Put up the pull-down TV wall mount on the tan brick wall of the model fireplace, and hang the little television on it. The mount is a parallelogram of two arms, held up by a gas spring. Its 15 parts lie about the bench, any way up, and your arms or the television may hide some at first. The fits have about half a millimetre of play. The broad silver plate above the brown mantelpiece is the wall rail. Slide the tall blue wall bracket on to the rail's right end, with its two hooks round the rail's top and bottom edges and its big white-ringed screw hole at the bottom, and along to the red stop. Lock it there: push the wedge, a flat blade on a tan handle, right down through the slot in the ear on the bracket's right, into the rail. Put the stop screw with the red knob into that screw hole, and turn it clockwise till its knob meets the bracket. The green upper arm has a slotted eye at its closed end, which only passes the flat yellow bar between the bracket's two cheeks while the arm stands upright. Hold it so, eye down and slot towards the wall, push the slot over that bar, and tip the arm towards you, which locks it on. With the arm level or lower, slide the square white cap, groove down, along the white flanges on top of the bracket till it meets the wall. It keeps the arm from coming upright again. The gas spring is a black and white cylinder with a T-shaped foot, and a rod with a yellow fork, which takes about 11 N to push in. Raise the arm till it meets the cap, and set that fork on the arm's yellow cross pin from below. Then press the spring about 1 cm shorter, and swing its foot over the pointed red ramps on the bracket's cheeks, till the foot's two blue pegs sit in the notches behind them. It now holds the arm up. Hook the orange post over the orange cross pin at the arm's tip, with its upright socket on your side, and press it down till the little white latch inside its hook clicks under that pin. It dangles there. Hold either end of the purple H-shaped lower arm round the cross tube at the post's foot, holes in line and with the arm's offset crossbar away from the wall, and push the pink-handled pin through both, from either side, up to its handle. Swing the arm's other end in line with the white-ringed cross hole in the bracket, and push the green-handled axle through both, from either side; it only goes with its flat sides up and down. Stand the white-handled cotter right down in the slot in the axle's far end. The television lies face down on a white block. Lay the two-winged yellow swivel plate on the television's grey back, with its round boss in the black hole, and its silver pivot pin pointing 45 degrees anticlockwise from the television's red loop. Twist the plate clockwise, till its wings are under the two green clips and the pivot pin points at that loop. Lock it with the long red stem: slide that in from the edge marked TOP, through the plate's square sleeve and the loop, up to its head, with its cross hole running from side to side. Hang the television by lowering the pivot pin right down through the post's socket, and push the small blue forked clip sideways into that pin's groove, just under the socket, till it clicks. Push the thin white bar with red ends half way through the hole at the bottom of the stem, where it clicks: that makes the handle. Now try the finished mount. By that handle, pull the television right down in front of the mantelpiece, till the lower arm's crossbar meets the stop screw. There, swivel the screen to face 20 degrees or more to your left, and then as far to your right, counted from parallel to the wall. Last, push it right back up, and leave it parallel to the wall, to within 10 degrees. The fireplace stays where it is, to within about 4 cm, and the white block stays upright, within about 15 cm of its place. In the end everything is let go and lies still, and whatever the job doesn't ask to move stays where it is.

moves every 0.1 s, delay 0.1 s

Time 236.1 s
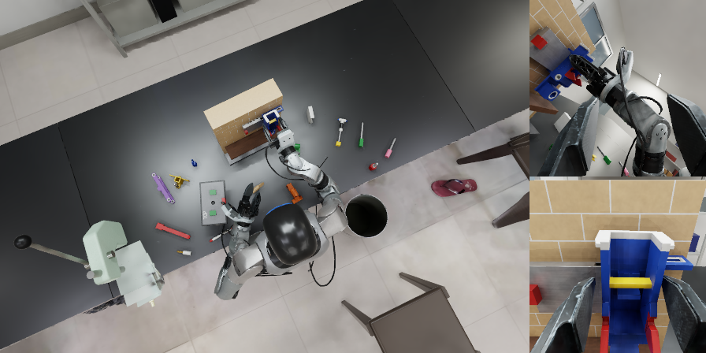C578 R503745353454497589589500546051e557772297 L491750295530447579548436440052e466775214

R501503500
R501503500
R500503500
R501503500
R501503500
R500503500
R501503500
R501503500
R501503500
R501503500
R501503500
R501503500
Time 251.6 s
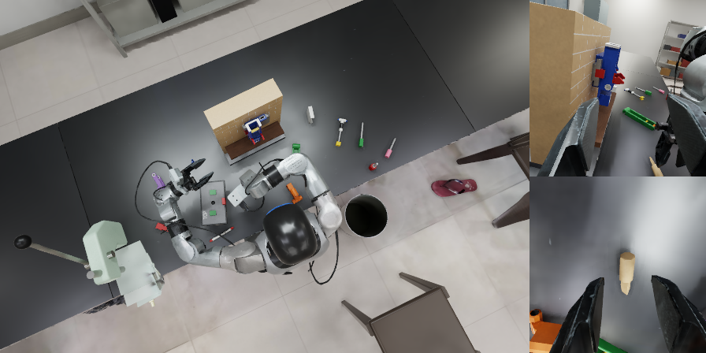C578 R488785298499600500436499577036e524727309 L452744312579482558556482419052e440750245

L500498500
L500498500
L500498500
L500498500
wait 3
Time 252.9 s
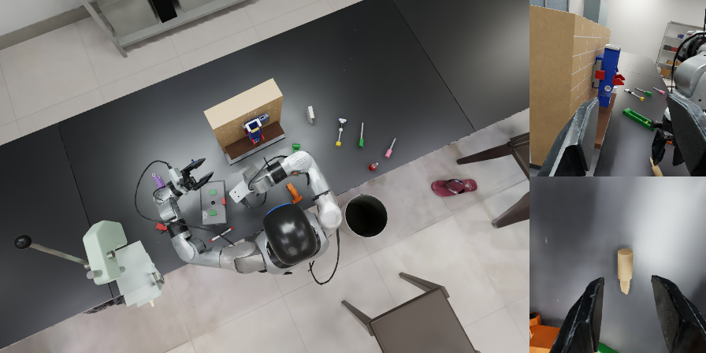C578 R489787300494600495439500579036e528729312 L452743312579482558556483419052e440750245

R503506502491497513500
R500503501494497510500
R499502500494497510500
R500502500494497510500
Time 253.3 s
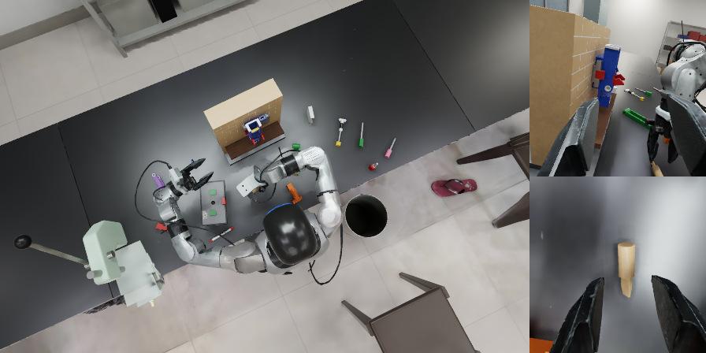C578 R491789302482597485439501579036e539733315 L452743312579482558556483419052e440750245

R501502501495498508500
R499502499496497508500
R499503498496497507500
R500503499496498506500
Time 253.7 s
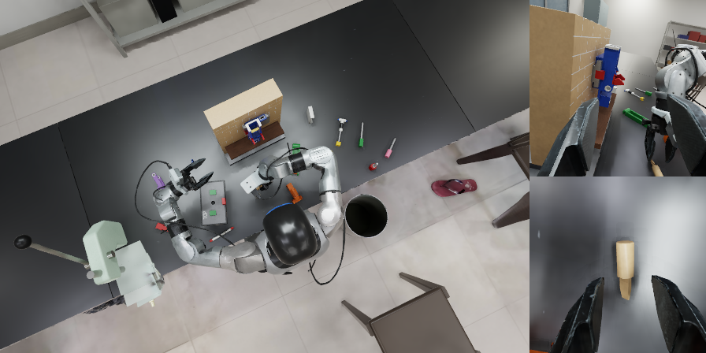C578 R492791303473594479440501580036e545735316 L452743312579482558556483419052e440750245

R498503497498497504500
R497503497499497503500
R497504498
R498505497
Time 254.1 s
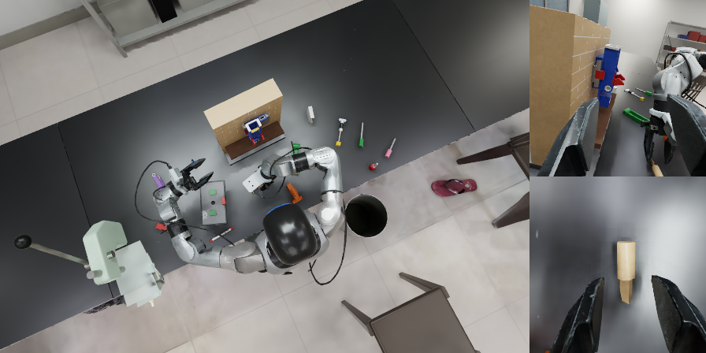C578 R492792303469592475439501579036e548737316 L452743312579482558556483419052e440750245

R499506497499499501500
R499505498
R498505498
R498505498
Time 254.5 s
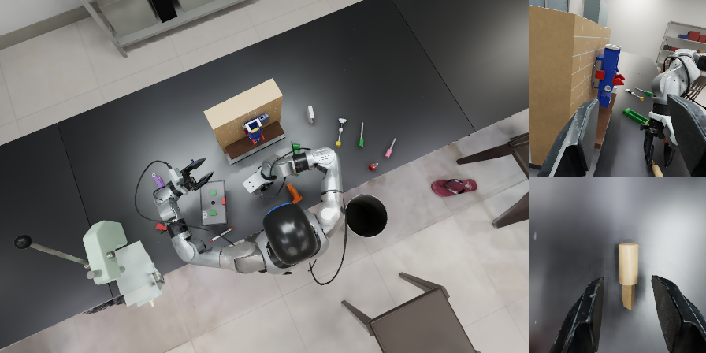C578 R492794302469591474439501579036e548739316 L452743312579482558556483419052e440750245

R498505497
R498505496
R498505497
R498506497
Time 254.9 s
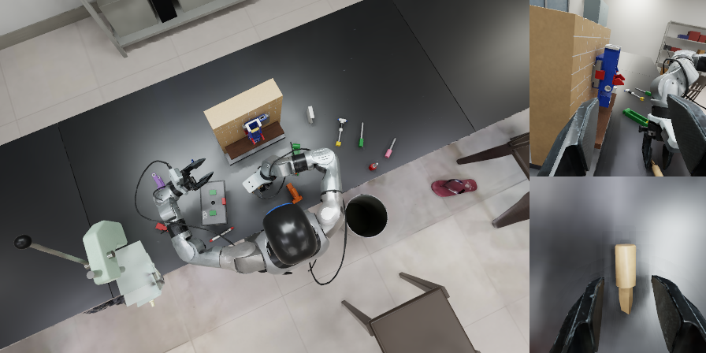C578 R491796302468591475439501579036e547740316 L452743312579482558556483419052e440750245

R499505497
R499503497500498501471
R499501498500498501471
R499500498500498501484
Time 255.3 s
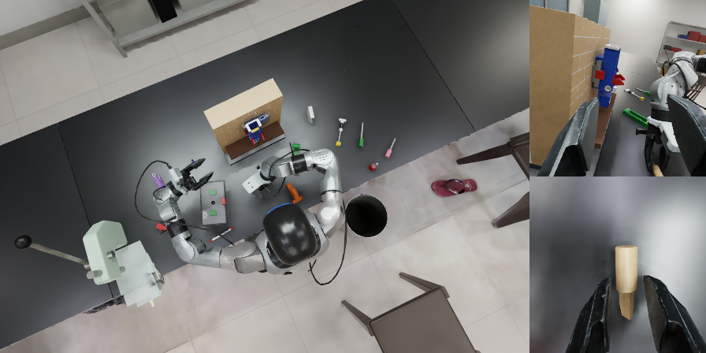C578 R491797302468591474439501579020e547741316 L452743312579482558556483419052e440750245

R500500498501499500493
R500500497501499500493
R500500497500499500493
R500500497
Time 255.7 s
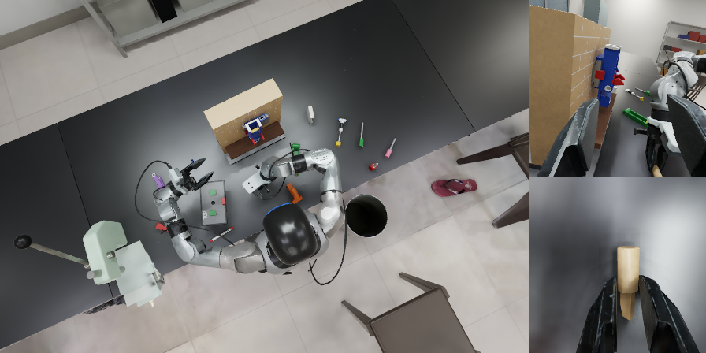C578 R491797302468591475439500579015e547740316 L452743312579482558556483419052e440750245

R500500497
R500500497
R500500497
R500500497
R500500497
R500500497
R500500498
R500500498
R500500498
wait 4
R499491497 L509497495503503502500
R498482496 L518494491505506504500
R502478505497500501490 L533494484510511507500
R507479516494501502490 L543497481512514509500
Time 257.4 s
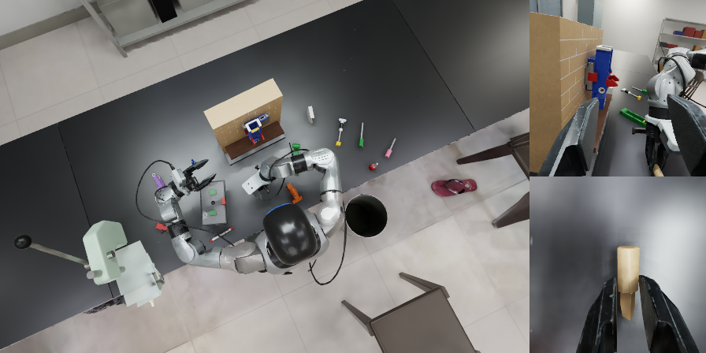C578 R491794301468591474438501578015e548739316 L456742311582482554553488416052e440751244

R516483525487501505490 L549504478514516510500
R522484528481501509490 L550510477515516511500
R524472518477501512490 L545515479514514510480
R522458505476500515490 L540518481513513509480
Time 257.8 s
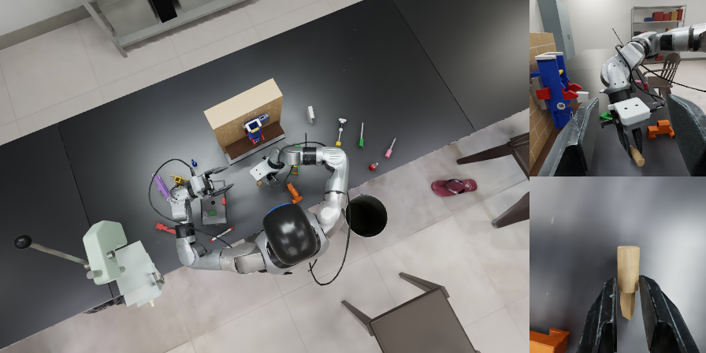C578 R498788308463583459440512579015e557737316 L472743303593484534536507407048e441753241

R515447492476499517490 L533520485510511508489
R509445486476499518490 L528521487508509507500
R500447482479499518490 L522519490506507506500
R495450479481499518490 L517516492504506505500
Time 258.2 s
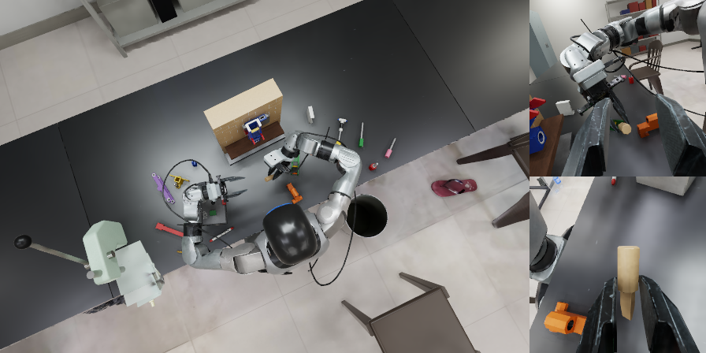C578 R504773307450561439437523574015e566736313 L483747298597489521523523405033e443757242

R491457478485499516490 L512513495502504503500
R490463479488499514490 L509511496501503502500
R489472483492500511490 L505508497
R490478486494500509490 L503506498
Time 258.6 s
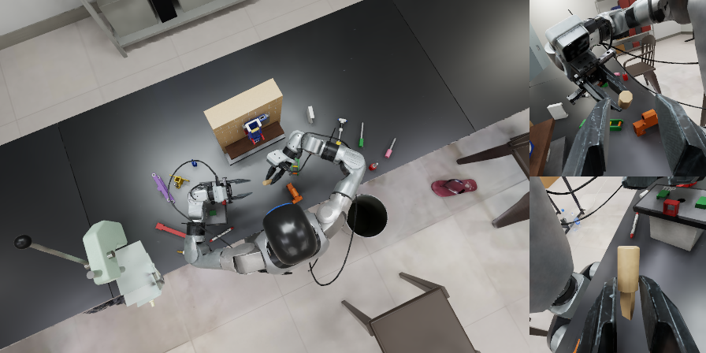C578 R502759300442541429432524569015e569736312 L487750297598491516518527405033e443759242

R492484491496501506490 L502505499
R494488494497501504490 L502505499
R496493497498501502490 L502505499
R498495499 L502505499
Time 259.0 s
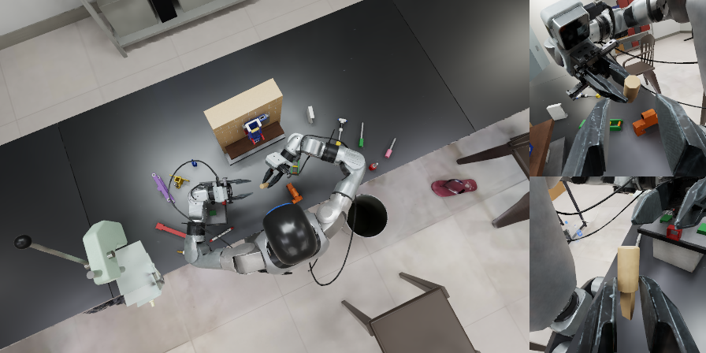C578 R499755296440534427430522568015e569736312 L487750297598491516517528406033e443759242

R499496500 L502505499
R499496501 L502505499
R499496501 L501503499
R499496501 L501502500
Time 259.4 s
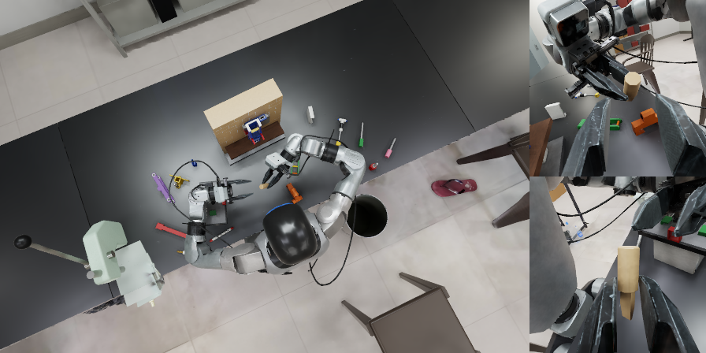C578 R499755296440534427430522568015e569736312 L487751297598491515517527405033e444760242

R499496501
R499497501
R499497501
R499497501
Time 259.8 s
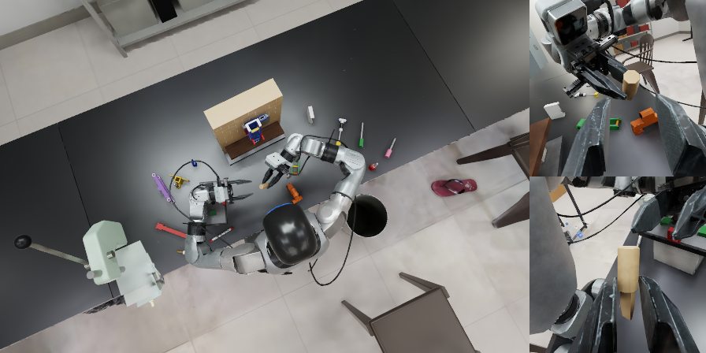C578 R499755296440533427430522568015e569736312 L488752297598492515517527405033e444760242

R499497501
R499498501
R499498501
R499498501
R499498501
R499498501
R500498501
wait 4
L504499500
L507499500
L510499500500499499500
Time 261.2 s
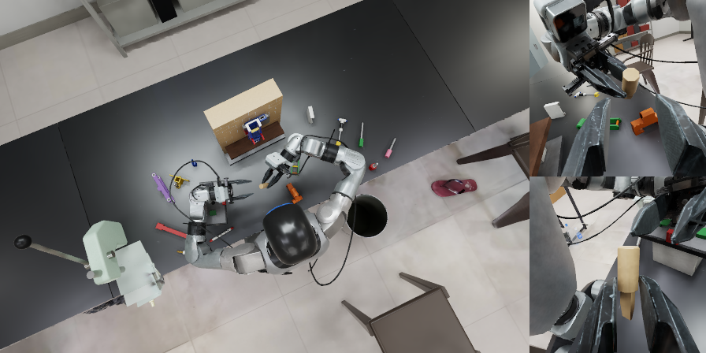C578 R499754296439533428430522568015e569736312 L488752297598492515517527405033e444760242

L510499500
L508500500
L507500500
L507500500
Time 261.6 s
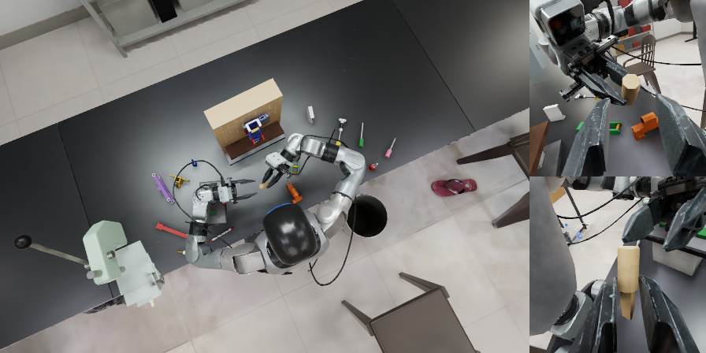C578 R499754296439533428430522568015e569736312 L491751297598491516518527405033e444760242

L507499500
L507499500
L506499500
L506499500
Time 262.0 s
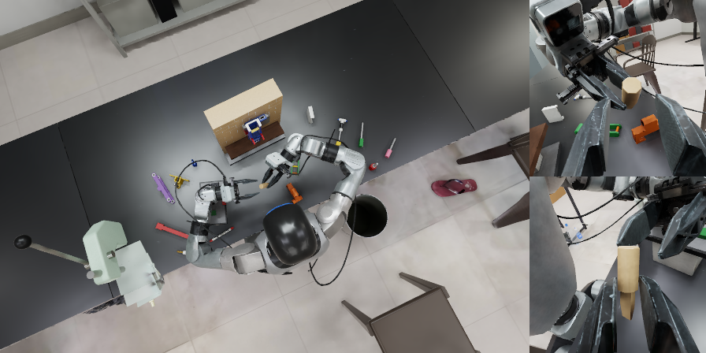C578 R499754296439533428430522568015e569736312 L493751297598491517518526405033e444761242

L505499500
L505499500
L505499500
L506499500
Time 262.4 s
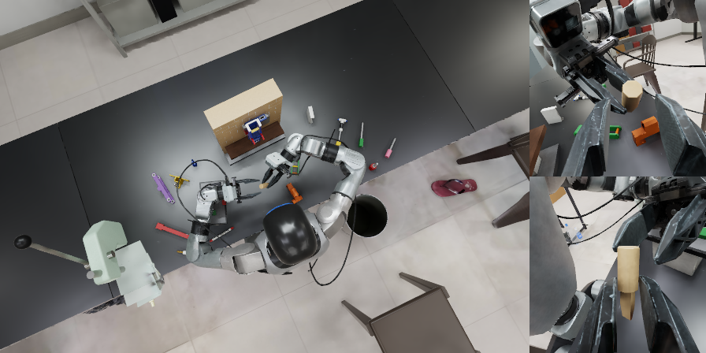C578 R499754296439533428430522568015e569736312 L494751298598491517519526405033e444761243

L507499500
L507499500
L507499500
L505499500
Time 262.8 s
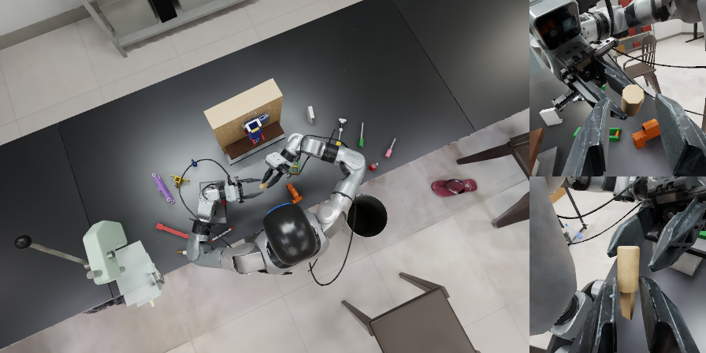C578 R499754296439533428430522568015e569736312 L496751298598491517519526405033e444761243

L503499500501500500474
L502499500501500500474
L502499499501501500487
L501499499501501500493
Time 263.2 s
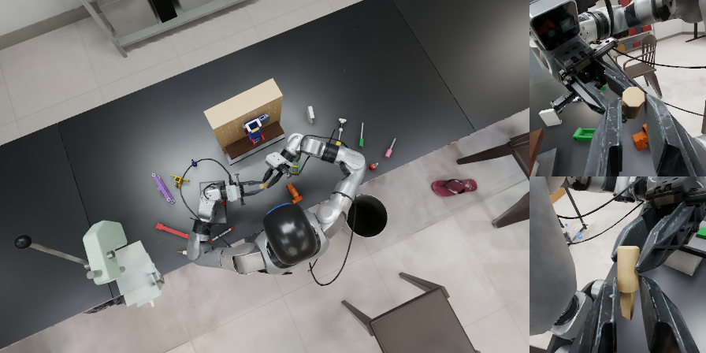C578 R499754296439533428430522568015e569735312 L497751298598491517519526405016e445761244

L501499499501500500493
L501499499501500500493
hold
hold
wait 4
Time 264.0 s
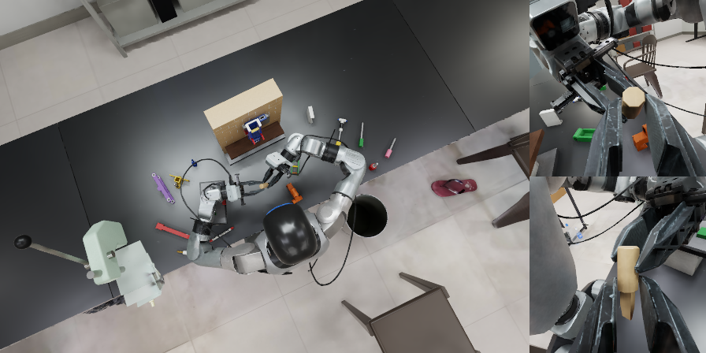C578 R499754296440533427430522568015e569735312 L497751298598491517519526405016e445761244

R500500500499500500514
R500500500500500500512
R500500500500500500508
hold
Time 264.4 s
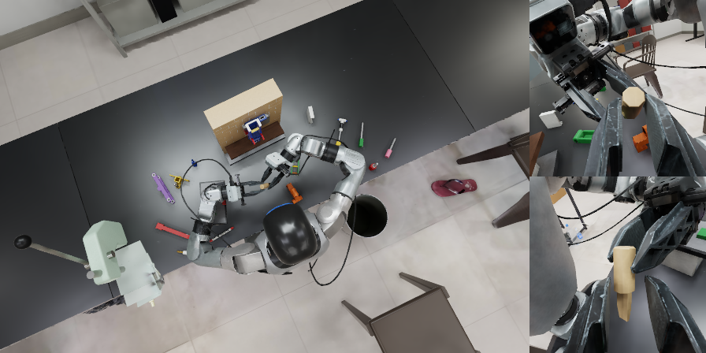C578 R499754296440533427430522568026e569735312 L498751298598491516518528406016e445761244

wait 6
R504495505
R507490510
R510485516501502501500
R511484520501505502500
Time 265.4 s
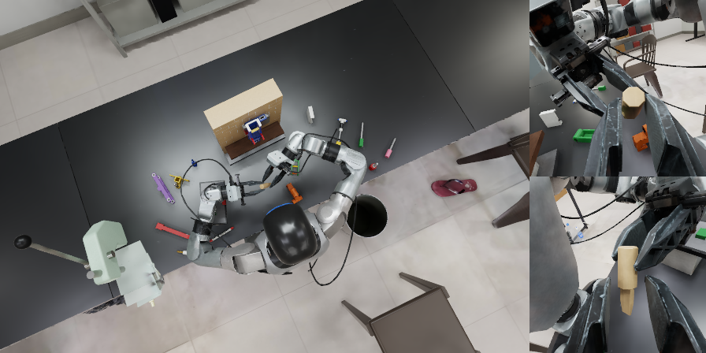C578 R501752298440533427430522568026e570734311 L497751298598491517518527406016e445761244

R513490526503511505500 L499494510502498499490
R512495530505516508500 L497489520503496498490
R513498534508521510500 L497479535506492498490
R512497536509524512500 L498473543508489497490
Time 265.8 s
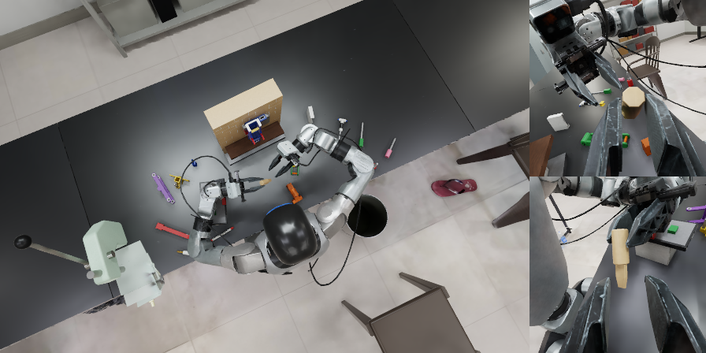C578 R506750307428532439440516579026e575732308 L497748302598489518521530407016e445761248

R513496538510525513540 L501465548509488497490
R513495538510525514540 L503462549509487497490
R513494538511525514540 L508457547509487498490
R514494539511526514524 L511455544509487498490
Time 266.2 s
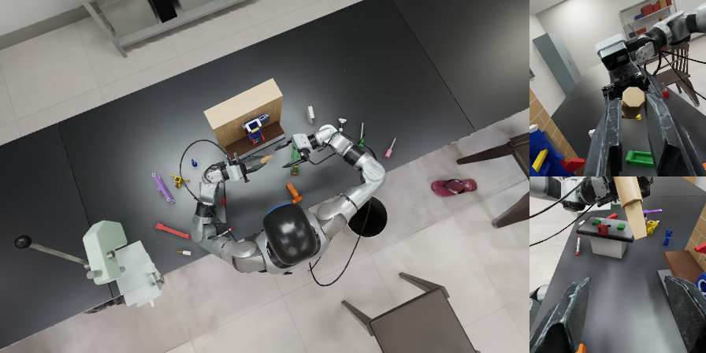C578 R511751321409527468467500594065e583732302 L499734318594481529534540415016e449758261

R514493540511526514511 L515452540508488498490e518482536
R515493540510526514500 L517452537508488497490e521480534
R516493539510525513500 L518448532508487497490
R516494539510525512500 L518446528508486497490
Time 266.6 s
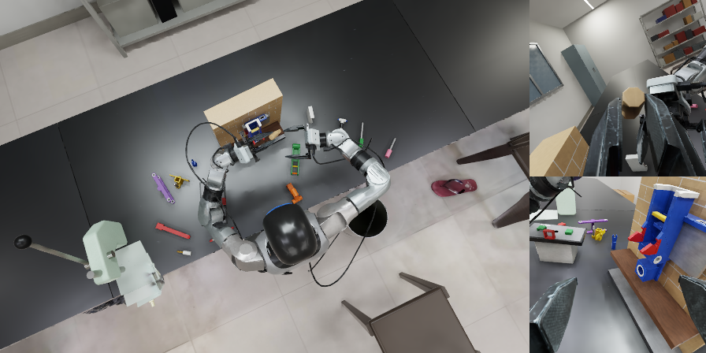C578 R516750334401514501499487599081e586732298 L505715331589473538546547425016e455751274

R515495535509523511500 L521444523508486496490
R514497531508520509500 L523444520507486494490
R512498525507517507500 L523443516507485493490
R511499521506515506500 L522442512506484492490
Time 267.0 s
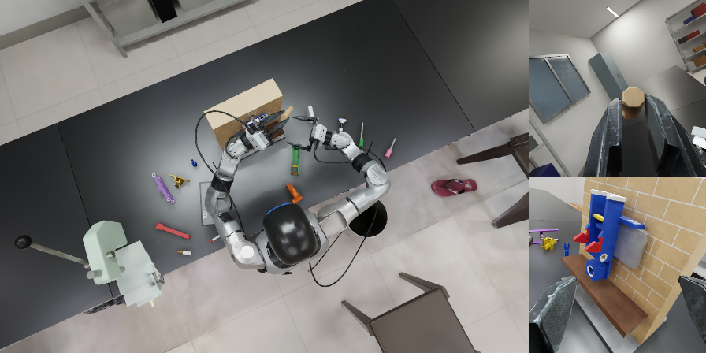C578 R520749346404500528528479594081e587735297 L514695338580463547559550437016e463740282

R509500516504511504500 L519441508504481488490e531472512
R507501513504509503500 L517440506503479485490e536471510
R505501508502506501500 L508446506499476482490
R504502505502504501500 L499451507496474480490
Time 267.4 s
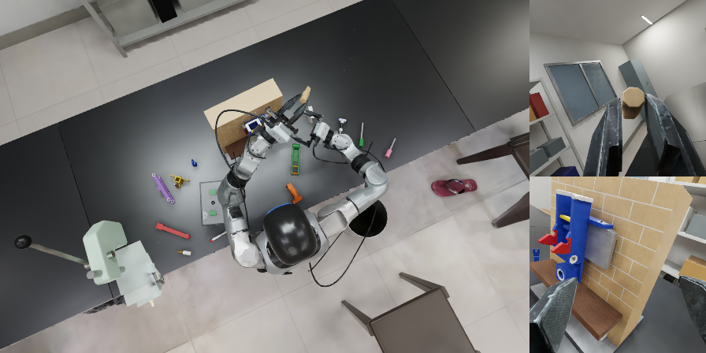C578 R523748352409493541541477588081e587738297 L523673339563450559578542453016e474729286

R503502502 L486469513491475479490
R502502501 L477483518488476479490
R501502500 L470501522484478480490
R501502500 L471513521482479481490
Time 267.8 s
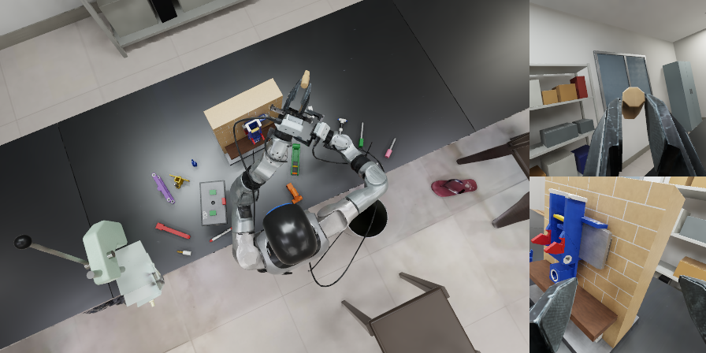C578 R523748353410491543543476587081e587738298 L520663342530445578595516474016e484721286

R501503500 L472525519480480484490
R501502500 L473531518479481486490
R501502500 L473539516478481488490
R501502499 L474544515477482489490
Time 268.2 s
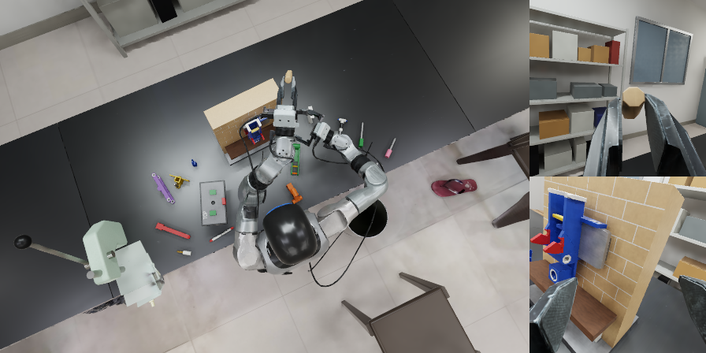C578 R524748353410491543544476587081e587738298 L510674349497468595599488499016e490721286

R501502499 L476550511476482491490
R501502499 L477555510474483493490
R501502500 L479559506473484495490
R501502500 L481561502472485497490
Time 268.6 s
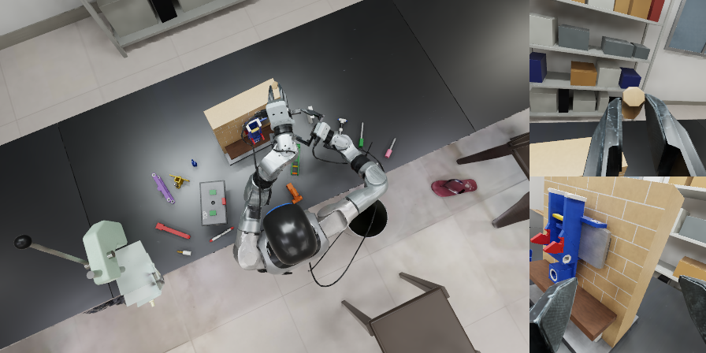C578 R524748353410491543544476587081e587738297 L504690352479497598596481520016e493723286

R501502500 L485561497473486499490
R501502500 L487558494473487501490e515511499
R501502500 L491551490476490502490e515510499
R501502500 L489544488479490504490
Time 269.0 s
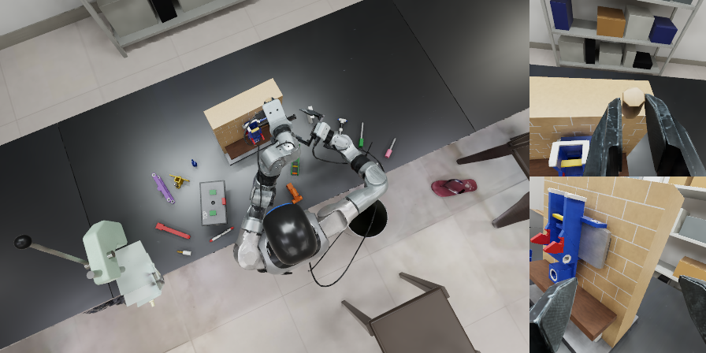C578 R524748353410491543544476587081e587738297 L501712351468532589592487538016e497726286

R501502499 L489534487484491505490
R501502499 L493529488487493506490
R501502499 L492516499492495505490
R501502500 L488505511498497505490
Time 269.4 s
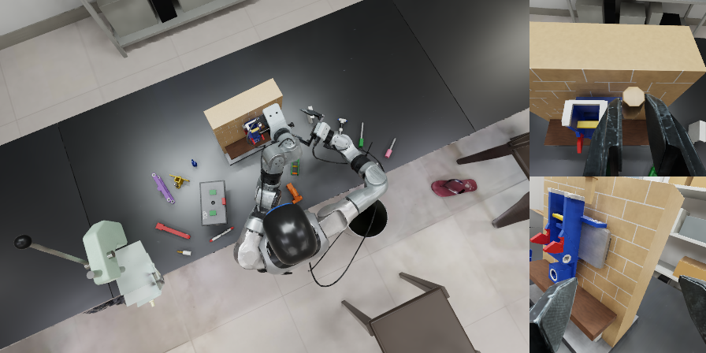C578 R524748353410491543544476587081e587739297 L500727348461550577589498546016e500729286

R501502500 L487498513501497505490
L490496510502497505490e500493499
L494492505503498505490e504495498
L493492502503497505490
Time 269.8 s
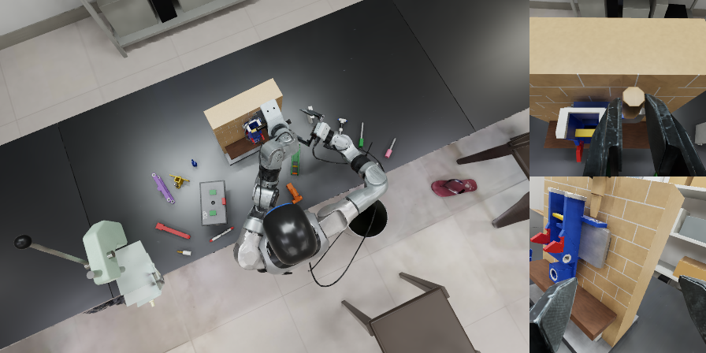C578 R524748353410491543544476587081e587739297 L498729351461553575589500546016e499727286

L494492500503498504490
L496491499503498505490
L496490499504498505490
L495490499504498505490
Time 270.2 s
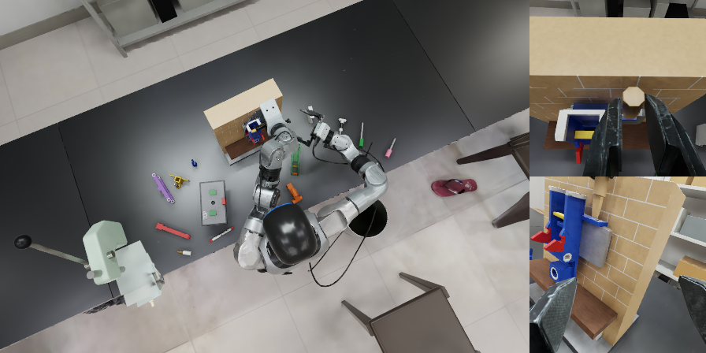C578 R524749353410492543543476587081e587739297 L497730352461554575588500547016e499727286

L495490500504498505490
L495490500503498505490
L495491499503498505490
L495490499503498505490
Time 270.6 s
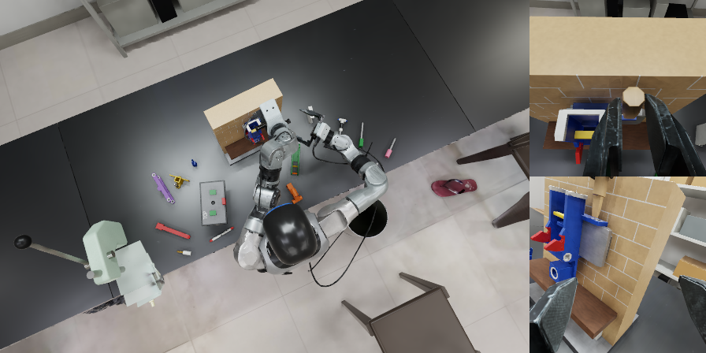C578 R524749353410492543543476587081e587738297 L497730352461554575589500546016e500727286

L495489499504498504490
L496490500503498504490
L496490500504498504490
L496491500503498505490
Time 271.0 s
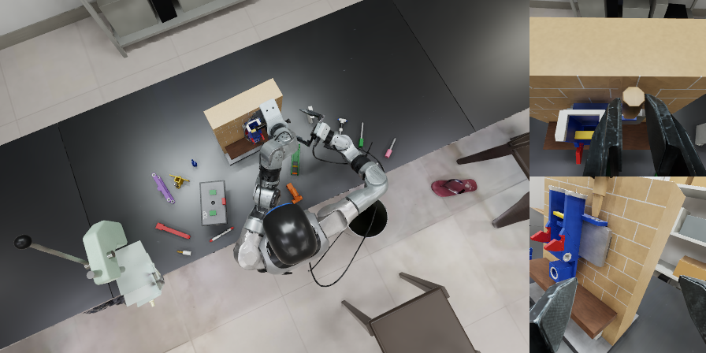C578 R524749353410492543544476587081e587738297 L497730352461553575589500546016e500727286

L495490500504498505490
L495490499503498505490
L495489499504497505490
L495490499504497505490
L495490500504498504490
L495490500504498505490
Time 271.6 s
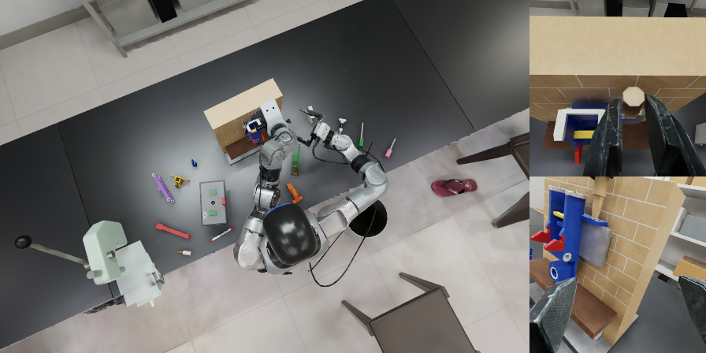C578 R524749353410492543544475587081e587738297 L497730352461553575589500546016e500727286

L495490500503498505490
L494490499503497505490
L495491499503497505490
L495490500504498504490
